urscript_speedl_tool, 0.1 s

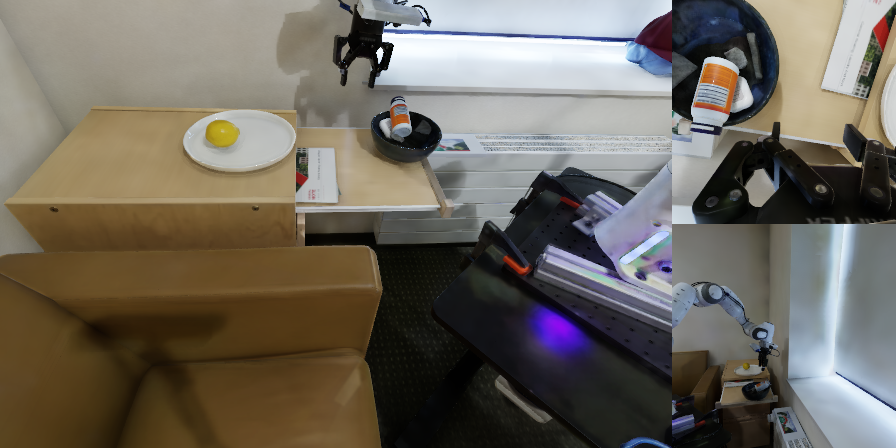R 74 345 821, -9 98 -17, -96 -13 -26, 66. Camera 503, 4 71 70, 100 -6 0

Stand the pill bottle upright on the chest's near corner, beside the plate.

speedl(in_tool([-0.015, -0.075, -0.016, -0.03, 0.05, 0.00]), a=5)
rq_move(52)
